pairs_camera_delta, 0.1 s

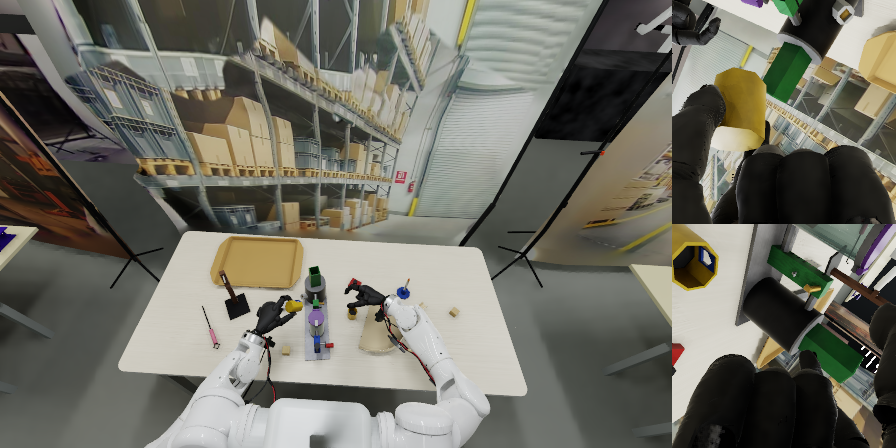R 51 307 1187, -98 18 -7, 16 57 -80, 53, tips -2 -104 209, 7 -170 203, -3 -123 128, 10 -123 116, 29 -121 107. L -165 304 1083, 90 -11 43, -31 -85 42, 36, tips -7 121 222, -7 165 205, -14 122 126, 0 125 114, 14 123 106. Camera 1255, 3 -66 -75

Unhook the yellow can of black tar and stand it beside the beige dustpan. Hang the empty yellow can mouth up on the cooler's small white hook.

R: position x=-16 y=-18 z=-24 rotation rx=-4.5 ry=-6.6 rz=+5.0 grip=+2 thumb thumb_x=+1 thumb_y=-1 thumb_z=+0 index index_x=+0 index_y=+1 index_z=+0 | L: position x=+22 y=-26 z=-13 rotation rx=+5.0 ry=+6.6 rz=-4.9 grip=-5 thumb thumb_x=+0 thumb_y=+0 thumb_z=+0 index index_x=+0 index_y=+0 index_z=+0
